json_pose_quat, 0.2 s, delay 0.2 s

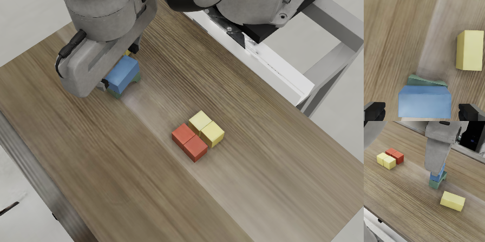R 323 -10 74, 1 0 -100, -96 -29 -1, 76. Camera 470 323 558, -29 -34 -90, -75 66 -1
{"arm": {"position": [0.323, -0.010, 0.074], "rotation": [0.004, -0.804, 0.595, -0.001], "gripper": 0.076}}

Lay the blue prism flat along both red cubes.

{"arm": {"position": [0.324, -0.010, 0.052], "rotation": [0.005, -0.802, 0.597, -0.003], "gripper": 0.078}}
